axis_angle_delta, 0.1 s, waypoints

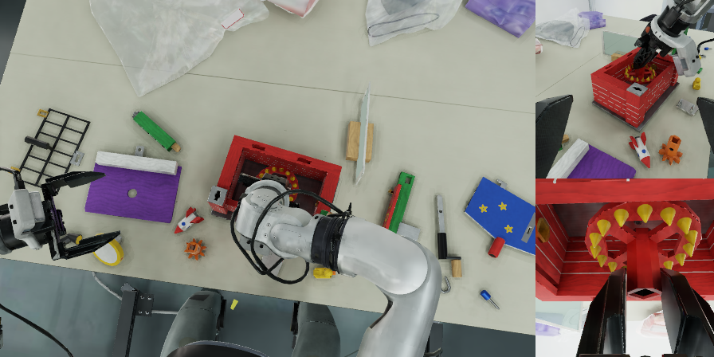R 320 1 88, 50 -6 -87, 12 99 0, 20. L 222 231 191, 48 -87 -14, -87 -49 1, 82. Camera 141 -16 837, 24 4 -97, 17 -98 0

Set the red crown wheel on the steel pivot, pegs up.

right position: 0.1 -0.1 -0.6; rotation: -0.01 -0.04 -1.00 0.3; gripper: 0.0
left position: 0.0 0.0 0.1; rotation: -0.89 -0.02 0.46 0.7; gripper: 8.3
